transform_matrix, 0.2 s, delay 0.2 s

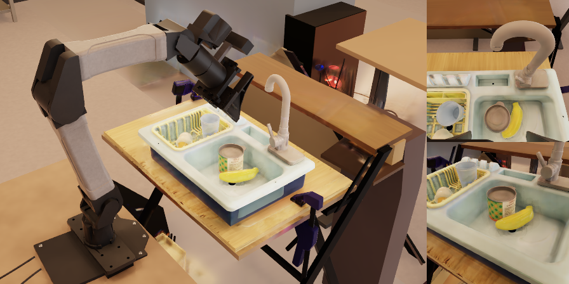R 341 -6 203, 66 -2 -75, -2 -100 1, 74. Camera -317 -825 826, 50 66 -56, 80 -61 0
matrix: 0.747 -0.025 0.665 0.341 -0.015 -1.000 -0.021 -0.006 0.665 0.006 -0.747 0.203; gripper: 0.074

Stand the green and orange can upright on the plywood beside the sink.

matrix: 0.847 0.006 0.532 0.344 0.006 -1.000 0.003 -0.005 0.532 0.001 -0.847 0.117
